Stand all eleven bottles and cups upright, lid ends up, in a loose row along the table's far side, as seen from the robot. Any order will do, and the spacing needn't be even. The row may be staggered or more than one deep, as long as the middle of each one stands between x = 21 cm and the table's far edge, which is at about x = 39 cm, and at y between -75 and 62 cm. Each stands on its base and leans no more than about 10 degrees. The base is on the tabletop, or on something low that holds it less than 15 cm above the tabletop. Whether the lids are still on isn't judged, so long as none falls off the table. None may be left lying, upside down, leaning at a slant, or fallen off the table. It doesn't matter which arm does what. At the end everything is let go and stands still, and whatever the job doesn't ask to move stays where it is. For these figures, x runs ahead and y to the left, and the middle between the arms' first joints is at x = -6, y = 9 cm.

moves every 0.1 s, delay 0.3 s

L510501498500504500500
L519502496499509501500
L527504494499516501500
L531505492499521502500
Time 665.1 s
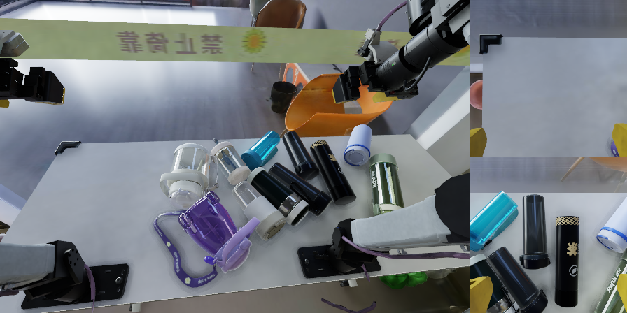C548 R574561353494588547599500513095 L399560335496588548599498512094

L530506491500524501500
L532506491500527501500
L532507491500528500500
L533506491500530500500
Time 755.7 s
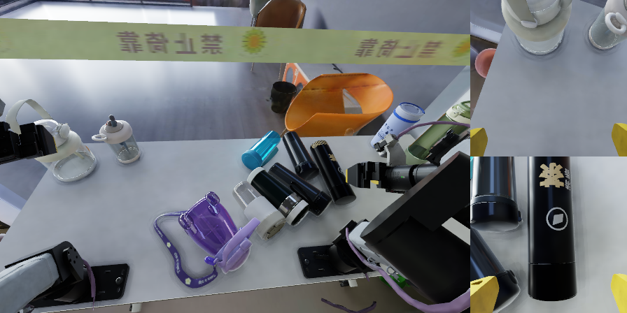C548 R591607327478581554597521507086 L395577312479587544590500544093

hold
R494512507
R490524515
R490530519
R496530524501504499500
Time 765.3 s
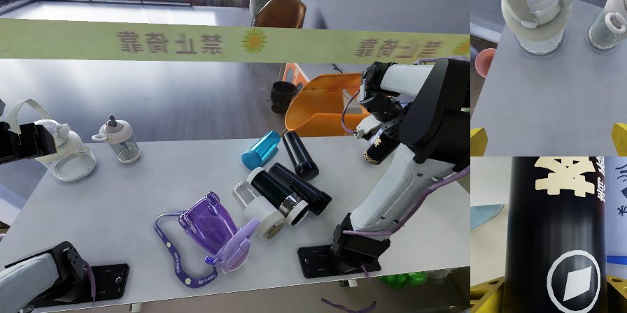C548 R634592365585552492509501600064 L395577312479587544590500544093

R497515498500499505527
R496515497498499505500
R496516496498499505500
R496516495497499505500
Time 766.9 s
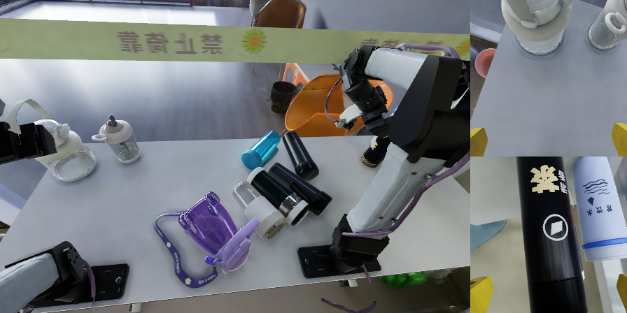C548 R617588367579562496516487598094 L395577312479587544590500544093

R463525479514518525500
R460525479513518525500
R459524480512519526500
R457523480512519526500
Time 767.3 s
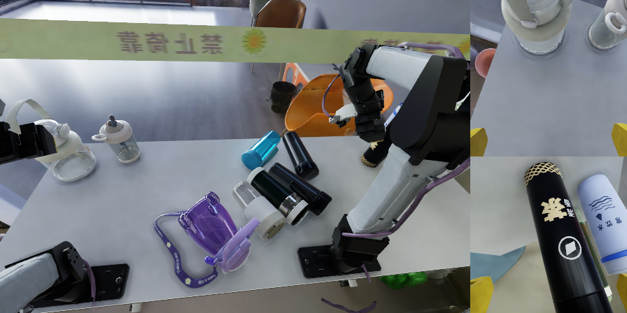C548 R611592365568573497533474591094 L395577312479587544590500544093

R455523479512520526500
R451522479511520526500
R448520480511520527500
R447518482511520527492
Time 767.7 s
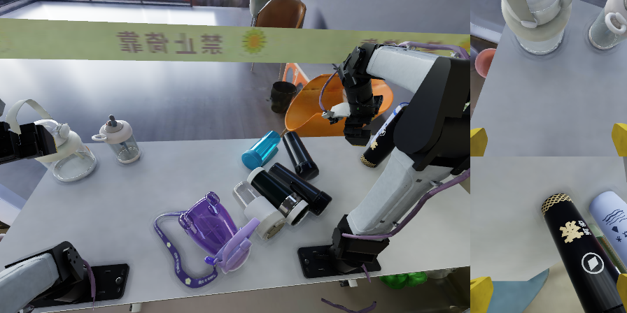C548 R602596362554584500553466578094 L395577312479587544590500544093

R447517481511521526492
R449515483512521526495
R450513486513521526500
R452511488513521526500
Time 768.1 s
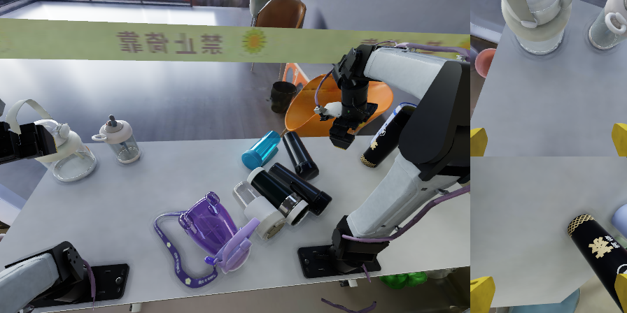C548 R590598359539592505570467563087 L395577312479587544590500544093

R453509490513521526500
R454509490512521527500
R456508491511520527500
R465508492507515523500
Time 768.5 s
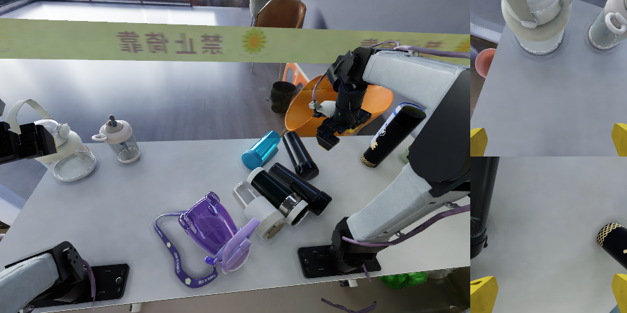C548 R581599357528595512583470548087 L395577312479587544590500544093

R467509493506514522500
R468510494504512521500
R468510492504511521500
R471508493503509519500
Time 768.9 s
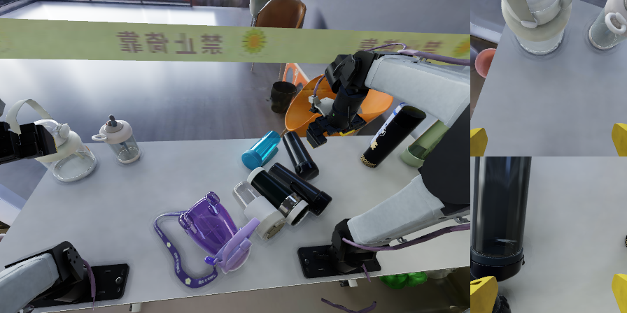C548 R574599356516597521593478529087 L395577312479587544590500544093

R475509493502507517500
R477510495501506516500
R477513494501505515500
R477513494501505515500
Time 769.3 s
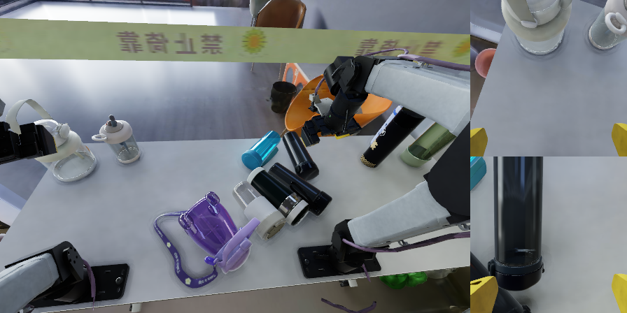C548 R570599356510596524597485521087 L395577312479587544590500544093

R477512494501504515500
R480509495501503513500
R482507495500501512500
R483506494499500511500
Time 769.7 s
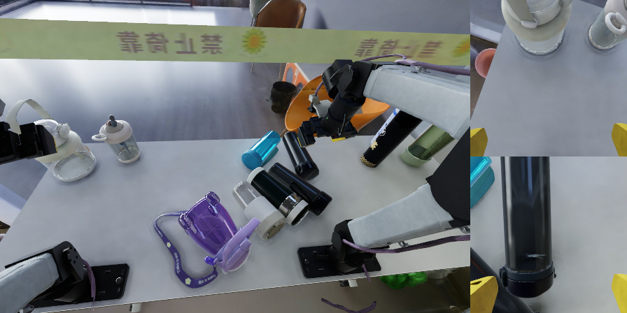C548 R567602356506596526598490515087 L395577312479587544590500544093

R484506493499500510500
R485506493498500510500
R485506493498499510500
R486506492498499509500
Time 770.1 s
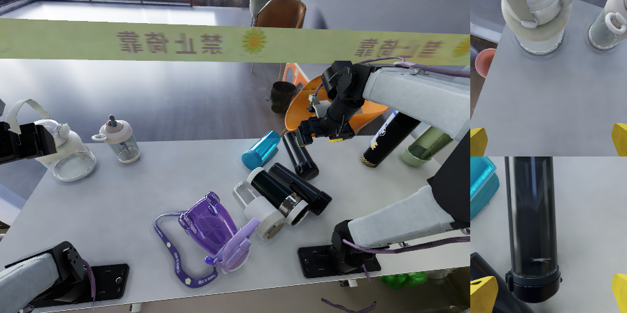C548 R567602357505596527599491514087 L395577312479587544590500544093

R486506492498499509500
R486506492498499509500
R486506492498499509500
R486506492498499509500
R487506493498499509500
R489504496499499507500
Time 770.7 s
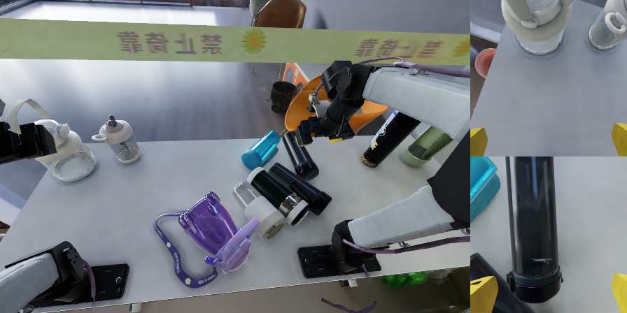C548 R566602357504596527599492513087 L395577312479587544590500544093

R492502498500499505500
R494501500500500504500
R495500499500500503500
R495500499500500503500
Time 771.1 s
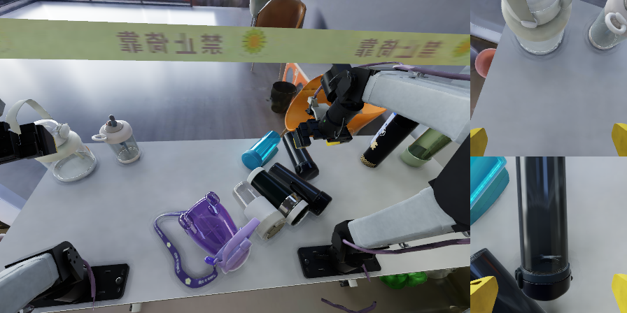C548 R564603355500596526599497514087 L395577312479587544590500544093

R495500499
R496501499
R496501499
R496501499
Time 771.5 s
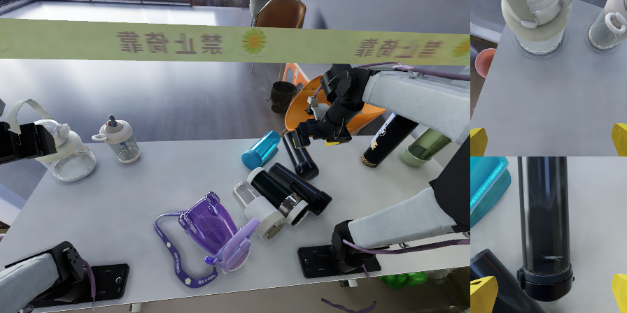C548 R564603355499596527599497513087 L395577312479587544590500544093

R496501499
R496501499
R496501499
R497500499
R498500499
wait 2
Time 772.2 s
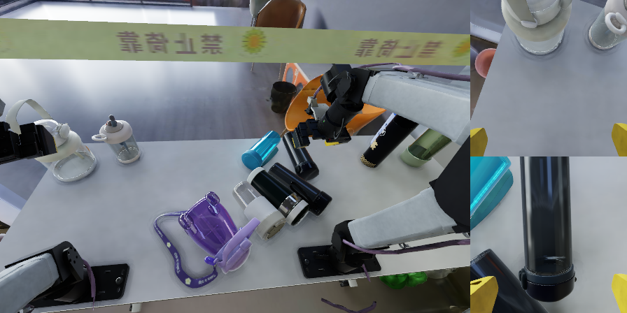C548 R563604355498596526599499514087 L395577312479587544590500544093

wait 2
R497515504
R495529508500500501500
R494535510
R494540515
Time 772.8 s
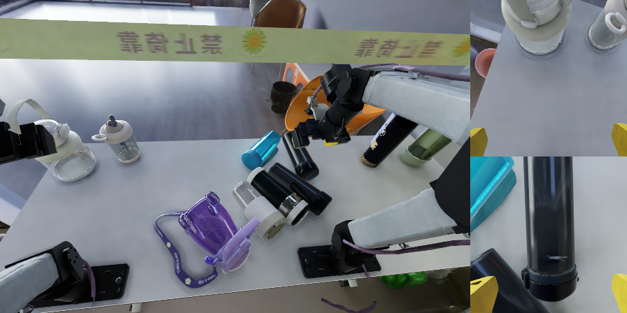C548 R563604355497596527599499514087 L395577312479587544590500544093

R495541519501500501500
R496532517
R496527515
R497522515
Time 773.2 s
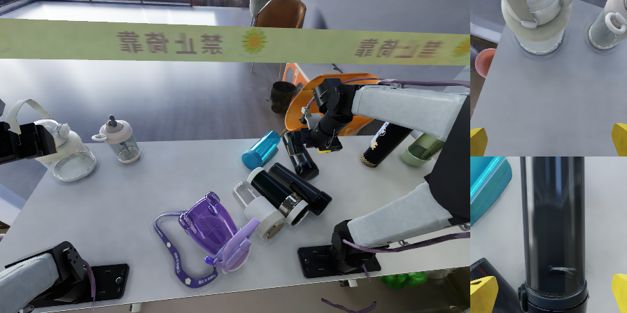C548 R562616356496597525599500514087 L395577312479587544590500544093

R498522513
R498522509
R498517507
R499513506
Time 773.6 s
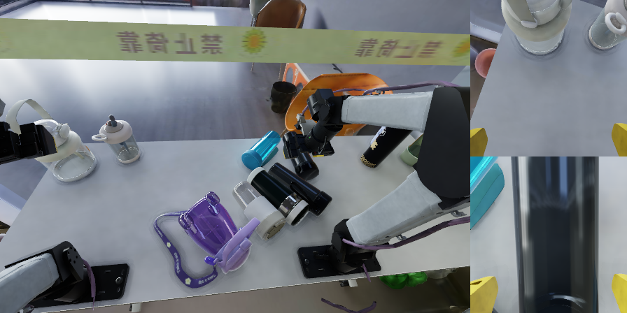C548 R561623360496596526599501514087 L395577312479587544590500544093

R499510504499500500460
R499509502499500500460
R500508500498500500460
R499508500498500500460
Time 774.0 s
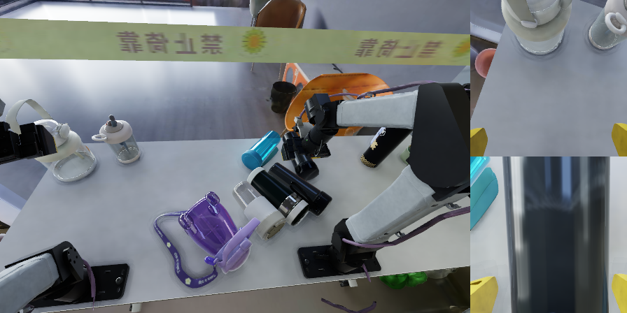C548 R561626362496596528599501514069 L395577312479587544590500544093

R499508500498500500460
R499508500498500500460
R500485500
R501463499499500500490
